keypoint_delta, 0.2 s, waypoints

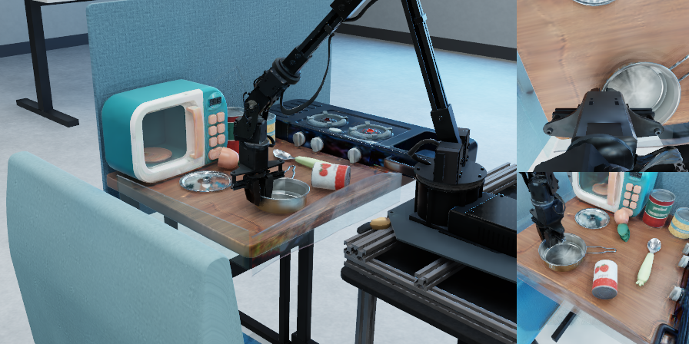R -1 440 985, 0 100 0, 83 0 56, 8. Camera 464, 0 37 93, 100 0 0

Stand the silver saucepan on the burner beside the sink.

R504460506504501505492501496
